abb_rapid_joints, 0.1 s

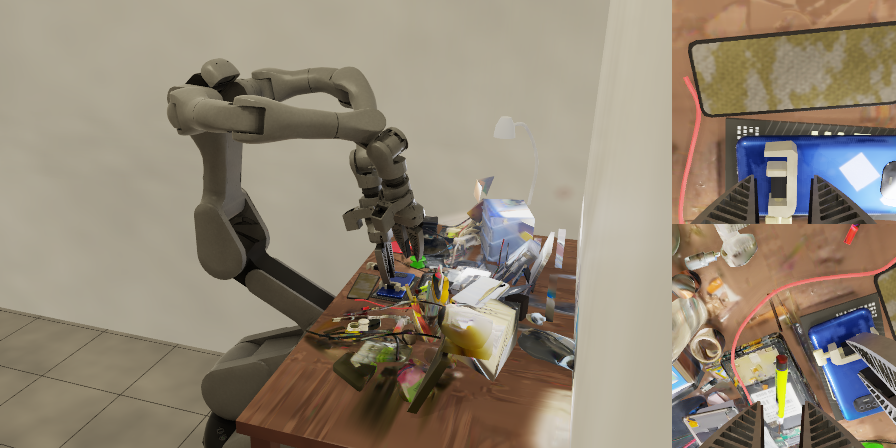R joints 14 -41 -104 -84 -121 51 -42, 608 -101 149, 15 35 -93, -92 39 0, 26. L joints -16 5 122 -79 5 -15 -57, 531 -55 54, 21 1 -98, 0 100 1, 37. Camera 960 -1667 815, -32 88 -34, 94 34 0
T_ROB_R: MoveAbsJ [14.1,-40.9,-104.0,-84.2,-121.4,51.3,-42.1], vmax, fine, tool0;
T_ROB_R: g_MoveTo 26.4;
T_ROB_L: MoveAbsJ [-15.6,5.2,122.1,-78.7,4.9,-14.8,-57.1], vmax, fine, tool0;
T_ROB_L: g_MoveTo 37.0;

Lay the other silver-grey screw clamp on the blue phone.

T_ROB_R: g_MoveTo 27.5;
T_ROB_L: MoveAbsJ [-17.4,6.2,121.2,-80.1,3.6,-15.1,-58.2], vmax, fine, tool0;
T_ROB_L: g_MoveTo 37.8;
